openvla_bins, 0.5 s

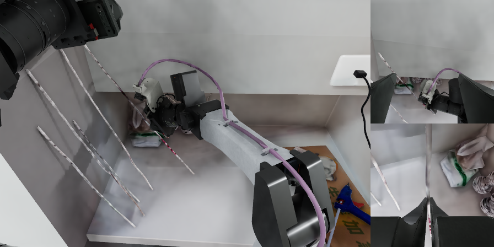R -95 7 710, -75 4 66, 42 -74 52, 4. L -149 -173 383, 14 -69 71, 97 -6 -25, 87. Camera 720, 0 -76 -65

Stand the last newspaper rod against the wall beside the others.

94 121 129 131 107 149 0 128 128 128 128 128 128 255
